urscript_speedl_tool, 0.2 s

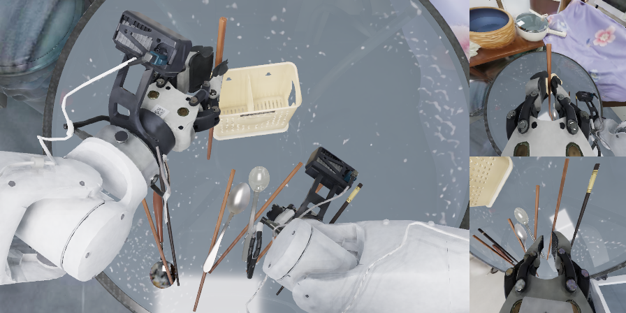R 93 880 102, 1 93 36, 83 20 -52, 15. L -24 596 243, 54 36 76, 84 -15 -52, 6. Camera 943, 0 97 22, 100 0 0

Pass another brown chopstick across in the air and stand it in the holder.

speedl(in_tool([-0.030, 0.018, 0.032, -0.28, -0.26, 0.14]), a=5) # right
rq_move(219) # right
speedl(in_tool([0.062, -0.011, 0.024, -0.09, 0.40, 0.10]), a=5) # left
rq_move(255) # left
